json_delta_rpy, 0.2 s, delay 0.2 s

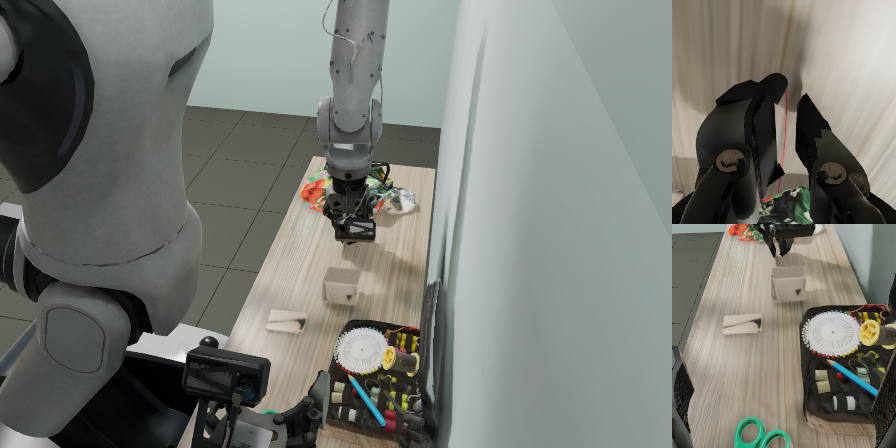R 270 -197 176, 3 100 -4, 100 -3 0, 99. L 259 243 16, 0 0 -100, -98 -18 0, 5. Camera 399 -528 646, -16 78 -61, 98 20 0

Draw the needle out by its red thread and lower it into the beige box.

{"left": {"position": {"x": -0.5, "y": -0.4, "z": -1.3}, "grip": 0.03}}
